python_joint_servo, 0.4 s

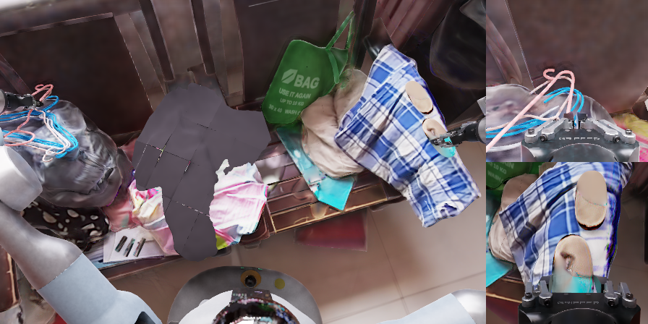R joints 62 38 -130 56 80 -27 -50, 581 -537 277, 27 16 -95, 52 -85 0, 61. L joints 114 51 -5 -48 -142 31 47, 579 651 321, 41 -6 -91, 10 -99 11, 6. Camera 132 20 1319, 30 2 -95, 7 -100 0
right.servo_j([1.086, 0.658, -2.263, 0.980, 1.400, -0.465, -0.867])
right.gripper.move(0.061)
left.servo_j([1.992, 0.888, -0.096, -0.833, -2.484, 0.540, 0.816])
left.gripper.move(0.006)

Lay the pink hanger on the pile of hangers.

right.servo_j([1.067, 0.673, -2.285, 0.963, 1.431, -0.438, -0.858])
right.gripper.move(0.047)
left.servo_j([1.996, 0.906, -0.074, -0.838, -2.493, 0.533, 0.821])
left.gripper.move(0.000)
